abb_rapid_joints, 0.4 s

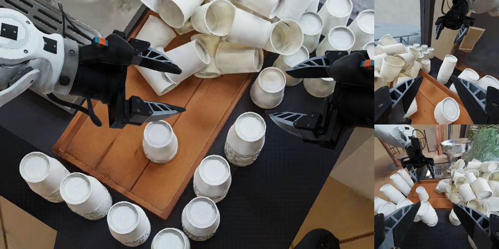R joints -29 -31 17 -98 57 24 42, 429 -60 188, 12 81 -57, 96 -25 -15, 70. L joints 26 -26 -2 -91 -62 6 -46, 418 102 152, 13 -87 -47, -96 -23 17, 61. Camera 143 28 959, 27 5 -96, 19 -98 0
T_ROB_R: MoveAbsJ [-28.8,-30.6,16.6,-98.1,57.0,24.3,42.2], vmax, fine, tool0;
T_ROB_R: g_MoveTo 69.6;
T_ROB_L: MoveAbsJ [26.1,-26.3,-2.4,-91.4,-62.0,5.6,-46.4], vmax, fine, tool0;
T_ROB_L: g_MoveTo 61.4;

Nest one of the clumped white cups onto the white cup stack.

T_ROB_R: g_MoveTo 70.8;
T_ROB_L: MoveAbsJ [21.5,-26.9,-3.1,-96.9,-62.3,21.9,-36.5], vmax, fine, tool0;
T_ROB_L: g_MoveTo 61.8;
